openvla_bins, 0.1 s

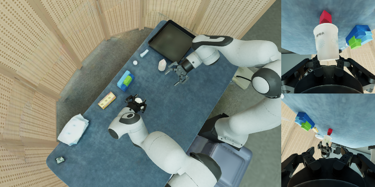R 188 -90 1158, -75 62 22, 65 75 12, 85. L -1 32 1153, 41 -52 75, -85 -52 11, 46. Camera 1262, 0 -29 -96

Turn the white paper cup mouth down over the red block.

128 128 128 128 128 128 255 127 129 133 128 128 128 138
